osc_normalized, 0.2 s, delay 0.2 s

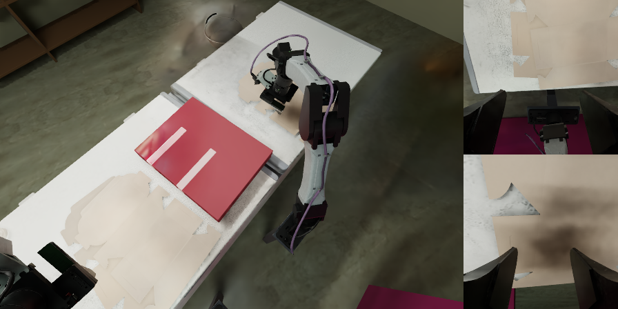R 326 -527 54, 14 -13 -98, 13 -98 15, 63. L 270 270 303, 47 0 -88, -2 -100 -1, 87. Camera 90 18 777, 29 -31 -91, -72 -69 0

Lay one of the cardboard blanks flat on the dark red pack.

[0.056, -0.005, -0.019, 0.005, 0.007, 0.002, -0.46, 0.000, 0.000, 0.000, 0.000, 0.000, 0.000, -1.00]
